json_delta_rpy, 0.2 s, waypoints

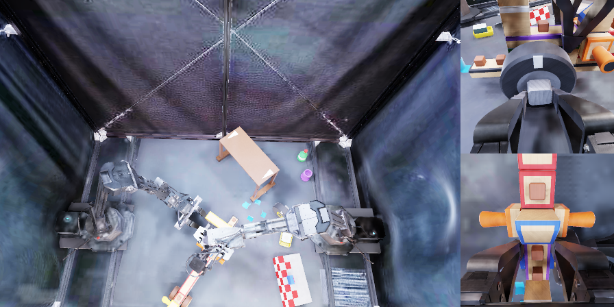R -79 26 80, 2 -2 -100, 57 82 -1, 31. L -1 63 48, -54 -81 -24, -83 56 -1, 26. Camera -228 6 1245, 42 -3 -91, 1 -100 3

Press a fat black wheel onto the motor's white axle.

{"right": {"position": {"x": 4.0, "y": 1.0, "z": -0.1}, "rotation": {"roll": 0.5, "pitch": -0.4, "yaw": -0.1}, "grip": 0.28}, "left": {"position": {"x": -15.9, "y": -5.3, "z": 0.7}, "rotation": {"roll": -1.4, "pitch": 0.0, "yaw": -1.1}, "grip": 0.20}}
